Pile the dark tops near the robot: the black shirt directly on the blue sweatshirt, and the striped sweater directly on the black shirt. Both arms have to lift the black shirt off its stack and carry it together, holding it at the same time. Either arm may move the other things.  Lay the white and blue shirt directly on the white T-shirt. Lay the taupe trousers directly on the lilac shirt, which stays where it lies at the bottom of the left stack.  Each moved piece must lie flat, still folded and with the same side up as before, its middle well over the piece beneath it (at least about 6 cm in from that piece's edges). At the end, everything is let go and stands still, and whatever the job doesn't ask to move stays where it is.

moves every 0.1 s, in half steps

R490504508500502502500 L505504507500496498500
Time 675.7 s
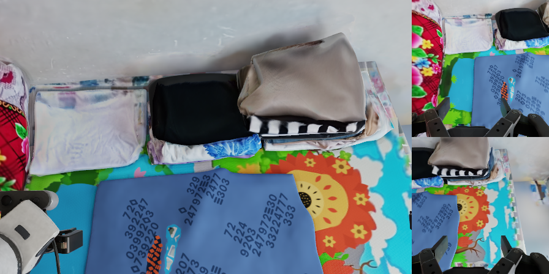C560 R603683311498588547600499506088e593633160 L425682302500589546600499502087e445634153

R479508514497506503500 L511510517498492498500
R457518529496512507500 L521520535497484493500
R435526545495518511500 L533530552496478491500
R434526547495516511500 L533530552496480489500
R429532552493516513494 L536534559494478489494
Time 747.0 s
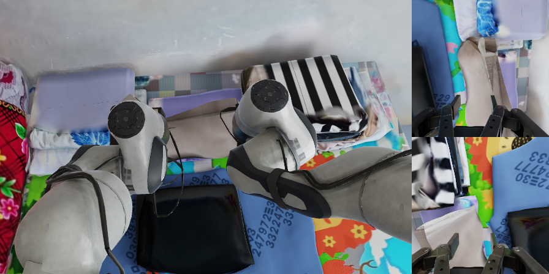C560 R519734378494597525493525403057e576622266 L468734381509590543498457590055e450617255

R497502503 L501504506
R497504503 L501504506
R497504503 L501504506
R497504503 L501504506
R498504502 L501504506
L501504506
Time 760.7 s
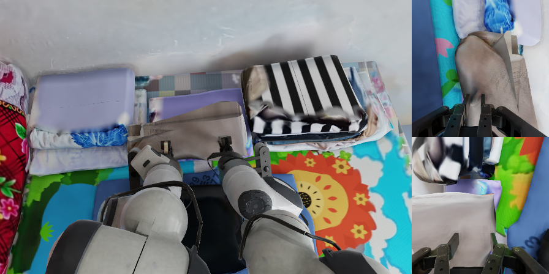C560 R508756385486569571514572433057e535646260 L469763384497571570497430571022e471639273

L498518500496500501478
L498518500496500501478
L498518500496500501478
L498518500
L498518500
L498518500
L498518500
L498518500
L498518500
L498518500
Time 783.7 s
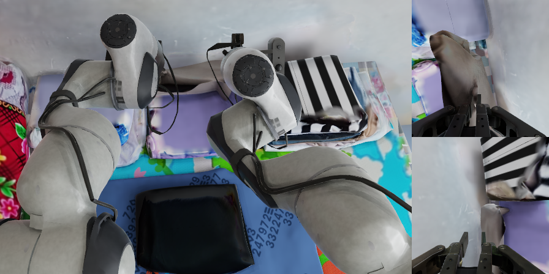C560 R515696416499572569504569428031e555628262 L465715423511588546512453587009e445635277

R546510420477492501513 L505542513484496497490
R548516414473492500512 L506542499484496497490
R548520410471494502510 L506540489484496497490
R538516431477498501510 L506534489488496497490
R536518430477500501506 L505530477490496498490
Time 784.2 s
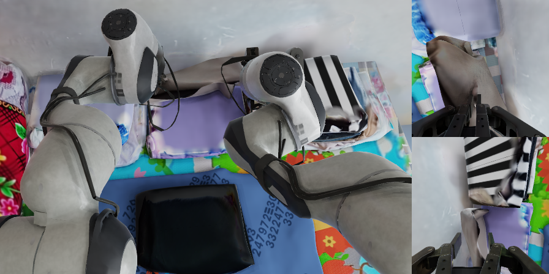C560 R523698402496581559508559419049e564620256 L465719420512592538512461591009e445638279

R533522434479502502506 L507528469490496498490
R526520446481502502505 L507526469492496498490
R523520450484502500500 L506524456492496498490
R521518453484502500500 L505520448492496498490
R518516455485502501500 L506516446492496498490
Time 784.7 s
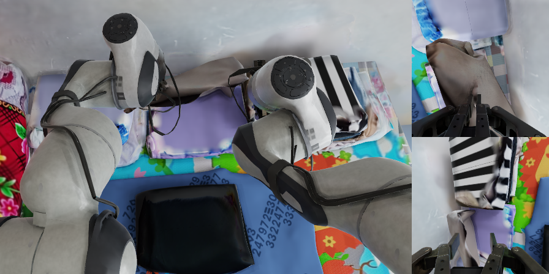C560 R526702395496586552509552415055e568617253 L466722417512593535512464592009e445637278

R517514459485502501500 L505512448494496499490
R514510462487502501500 L502510453
R513508468489504502500 L501510459
R511506470489504502500 L500510463
R510504474491504502500 L499510467
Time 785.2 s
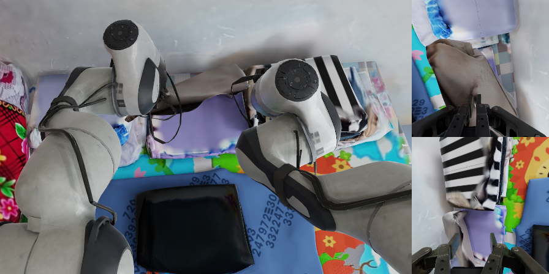C560 R528705389496588547509547412055e570615251 L467723410512594533512466593009e445633275

R511504476492504500500 L499510469498496500490
R511504476492504500500 L499510469
R510502482492504500500 L497508475
R509500486494504501500 L498506481
R510496492496504501500 L497504487
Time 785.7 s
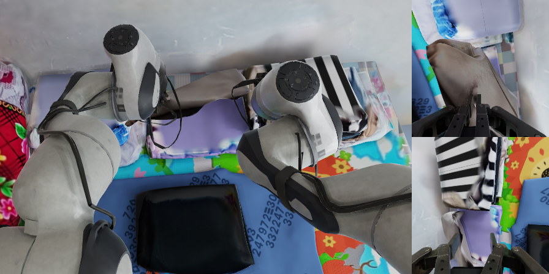C560 R528706387496589545509545411055e571614250 L467724408512594532512467594009e445631273

R510496492 L496504489
R508496493 L498506491
R508496493 L498506491
R507496495 L498506491
R507496497 L497504493
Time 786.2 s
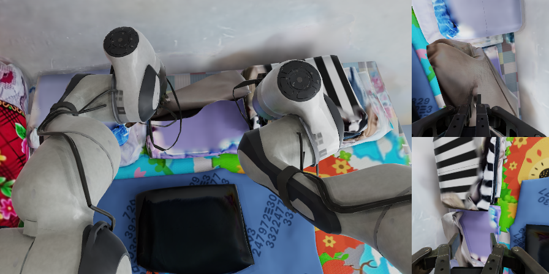C560 R529706386497590544509544410055e572614249 L467725407512594532511467594009e445630272

R504498499 L497502495
hold
hold
R496502499 L498498502
R498502502 L497498503
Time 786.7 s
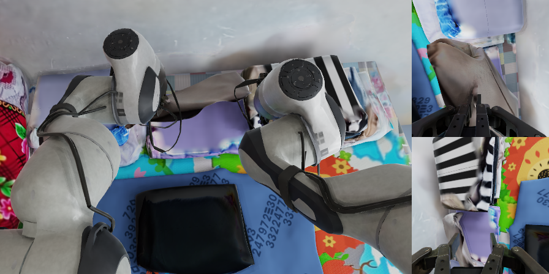C560 R530705385497590543508543410055e572614249 L467725406512594532510467594009e445630272

hold
hold
hold
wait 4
L501504496
L500508490
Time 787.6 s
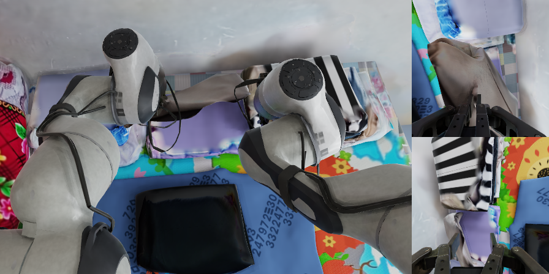C560 R530705385496590543507543410055e572614249 L467725406512594532510467594009e445630272

L497520475498500500490
L495530458
L492540443496500499490
L491546430
L490550424498504500490
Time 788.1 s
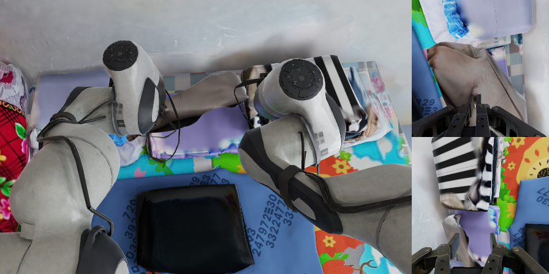C560 R530705385496590543507543410055e572614249 L466730401512594531509467594009e444628270

L489558418
L490568416496506499490
L491574418496506499490
L496576427498508500490
L500572436500508498490
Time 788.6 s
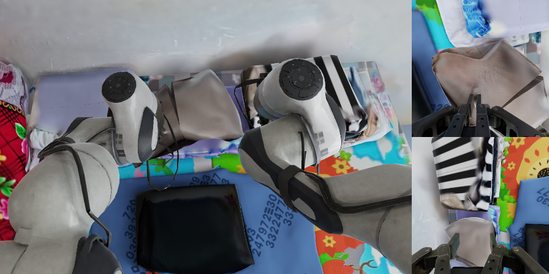C560 R530705385496590543507543410055e572614249 L465740390512595530511469594009e444625267

L500572445502506498490
L498572452502506498490
L498570463
L497576467498504500490
L496578479
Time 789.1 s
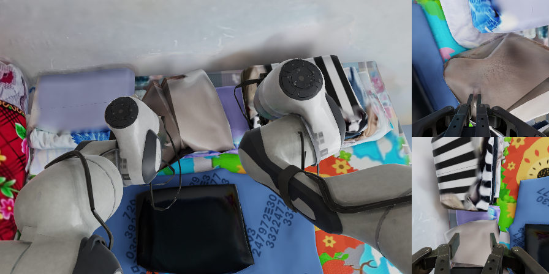C560 R530705385497590543507543410055e572614249 L466748385513593534514465592010e444625267

L496582489496502499490
L494576490
L491576496494502499490
L486574499492500498490
L485574503492500500490
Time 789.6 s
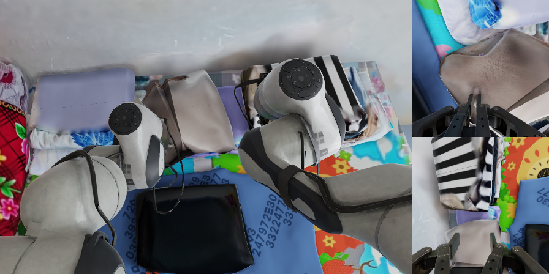C560 R530705385497590543507543410055e572614249 L468751385514592536515462591010e444627268

L484576509492500500490
L483576513494500501490
L480576516494500501490
L478572516494500501490
L476568517494500501490
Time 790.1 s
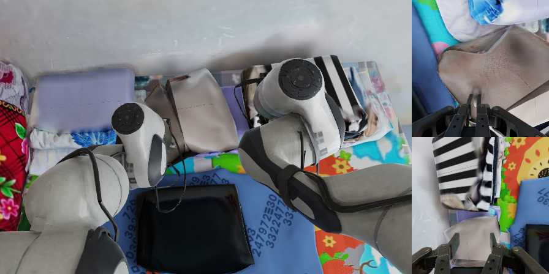C560 R530705386497590543507543410055e572614249 L469754387514592535515463592010e445629271

L474564517494500501490
L473562512494500501490
L472558508493500503490
L472556504493500503490
L473552502493498503490
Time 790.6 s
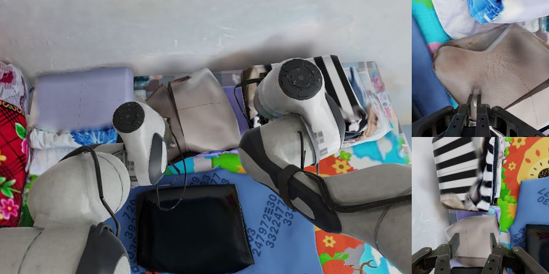C560 R530705386497590543507543410055e572614249 L469756389515592535515463592010e445630272

L473550502493498503490
L473550502494498501490
L473550502494498501490
L473548500494498501490
L475542501493500505490
L475534501494502507490
L478518499494504511490
L480502498494508517490
L482494496494514519490
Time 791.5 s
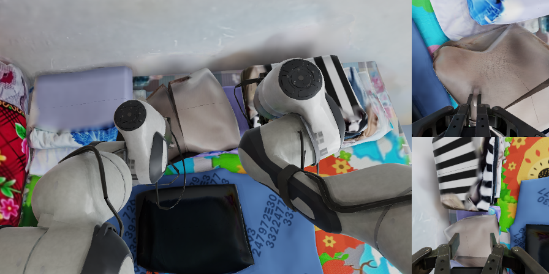C560 R530705386497590543507543410055e572614249 L468756389512593534518464592010e446630272

L486486497496518520490
L491486496498522518490
L495490497499526516490
L495496497499530514490
L497502497499530514490
